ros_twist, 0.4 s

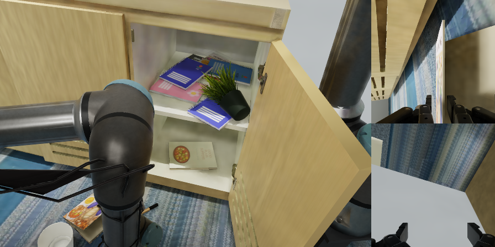R 364 -852 870, 47 -2 -88, 2 100 -1, 88. L 292 198 73, 64 64 -43, -30 -31 -90, 26. Camera -326 -4 1006, 77 -13 -63, -11 -99 6

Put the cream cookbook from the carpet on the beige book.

right_twist: {linear: {x: 0.000, y: 0.000, z: 0.000}, angular: {x: 0.00, y: 0.00, z: 0.00}}
right_gripper: {position: 0.088}
left_twist: {linear: {x: 0.000, y: 0.001, z: -0.001}, angular: {x: 0.00, y: 0.00, z: 0.00}}
left_gripper: {position: 0.000}
